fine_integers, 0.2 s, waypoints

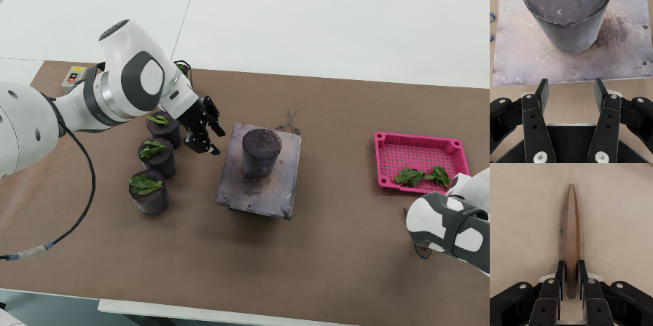R 359 -404 18, 10 3 -99, 35 -94 0, 17. L 494 124 173, -6 -49 -87, -99 12 0, 56. Camera -10 5 864, 54 6 -84, 9 -100 -1
35895,-40393,1775,-30701,-5587,-1604,1708,49438,12365,17309,18044,-20275,4789,5550

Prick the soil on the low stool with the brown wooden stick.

35897,-40350,1769,-30740,-5494,-1525,532,49500,12374,17272,18089,-20235,4744,5604
